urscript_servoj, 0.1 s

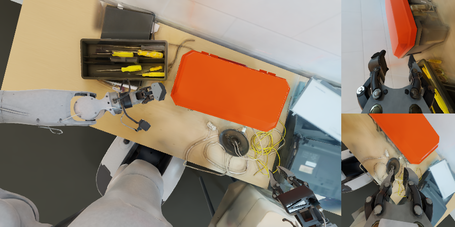R joints -20 14 23 -125 -15 -38 33, 349 -290 302, 39 55 -74, 88 -45 14, 21. L joints 26 -19 19 -119 122 25 -14, 370 140 190, 69 -68 -26, -25 12 -96, 54. Camera 373 93 770, -9 -4 -100, 53 -85 -1
servoj([-0.3479, 0.2361, 0.4011, -2.1746, -0.2563, -0.6600, 0.5711]) # right
rq_move(210) # right
servoj([0.4579, -0.3229, 0.3293, -2.0686, 2.1238, 0.4428, -0.2450]) # left
rq_move(141) # left

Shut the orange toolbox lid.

rq_move(211) # right
servoj([0.4569, -0.2148, 0.3415, -2.1364, 2.1427, 0.4522, -0.2122]) # left
